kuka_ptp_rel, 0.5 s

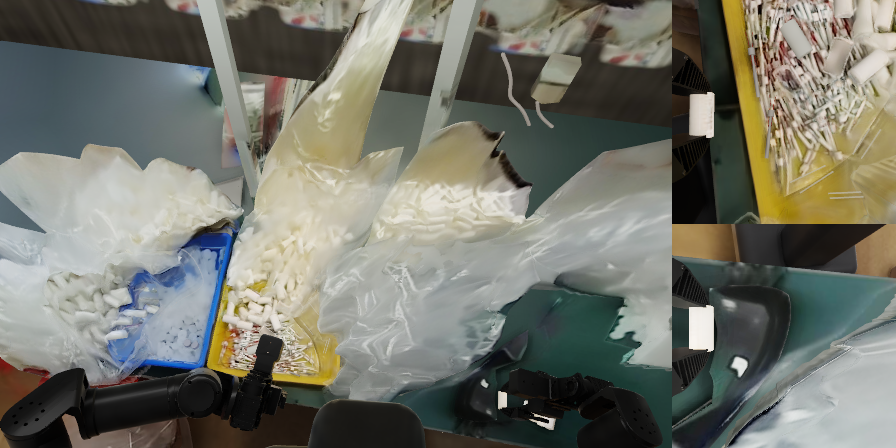R joints 71 -58 -55 -138 -6 22 71, 226 -357 75, 6 38 -92, 99 -15 1, 32. L joints 95 101 71 -152 133 25 72, 233 187 67, 23 -6 -97, -26 -97 0, 31. Camera 22 35 1252, 49 1 -87, 2 -100 0

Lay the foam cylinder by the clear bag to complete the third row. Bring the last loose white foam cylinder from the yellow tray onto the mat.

R: PTP_REL {A1 -1.00, A2 8.63, A3 -6.20, A4 12.69, A5 -0.27, A6 -8.33, A7 6.49}
R: GRIP(31.4)
L: GRIP(31.1)
